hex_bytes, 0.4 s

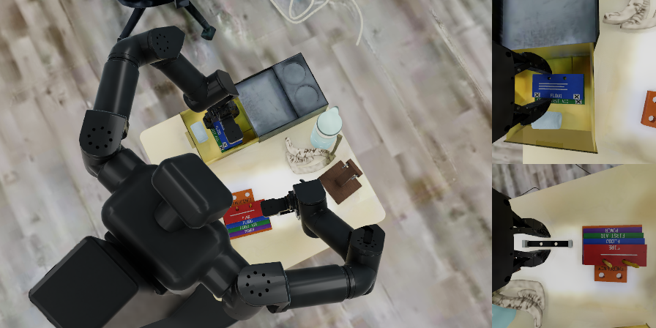R 169 1959 253, 0 100 0, -24 0 97, 31. L -80 1961 545, 0 100 0, -90 0 -43, 64. Camera 1981, 0 98 20, 100 0 0

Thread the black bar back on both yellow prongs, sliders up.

80280181F8037F7809C72800800800800800800822
